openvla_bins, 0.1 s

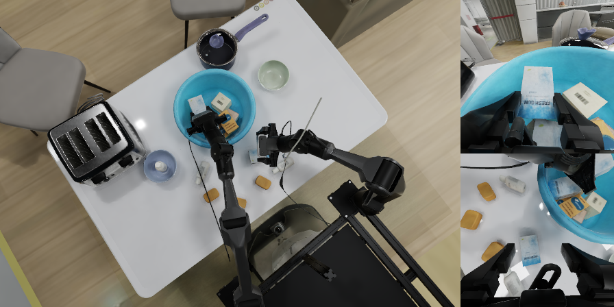R 114 -25 1159, -51 8 86, -3 -100 7, 81. L -116 -158 1206, -40 -70 59, 91 -37 18, 50. Camera 1258, 0 -16 -99

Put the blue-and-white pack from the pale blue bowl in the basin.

129 129 130 128 129 125 236 128 128 129 128 127 128 135
